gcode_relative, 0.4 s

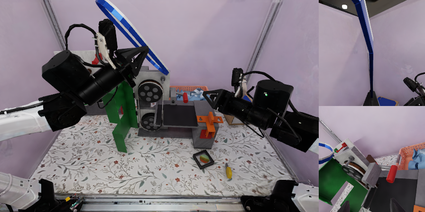R 261 -168 331, 79 59 -14, 43 -71 -56, 49. L 225 48 504, 52 -76 40, -79 -60 -10, 2. Camera -174 6 647, 77 1 -64, 0 -100 -1

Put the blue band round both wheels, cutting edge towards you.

T1 G91 G1 X-13.7 Y16.9 Z5.6 A-4.7 B-5.4 C8.5 S49.2
T2 G91 G1 X-29.2 Y-32.2 Z-33.4 A6.1 B3.1 C-8.6 S0.0
